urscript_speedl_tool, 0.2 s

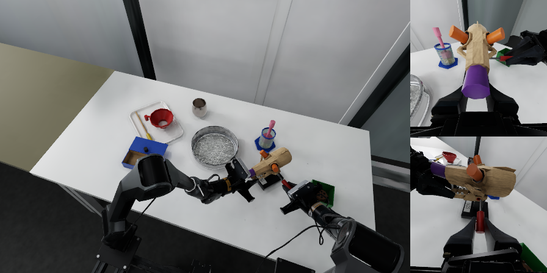R 300 833 363, -36 47 81, 85 -20 49, 15. L 177 847 407, 81 40 43, 47 -1 -88, 29. Camera 928, 0 82 58, 100 1 0

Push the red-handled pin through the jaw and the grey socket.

speedl(in_tool([0.000, 0.000, 0.000, 0.00, 0.00, 0.00]), a=5) # right
rq_move(255) # right
speedl(in_tool([0.012, -0.002, 0.014, 0.00, 0.00, 0.00]), a=5) # left
rq_move(209) # left
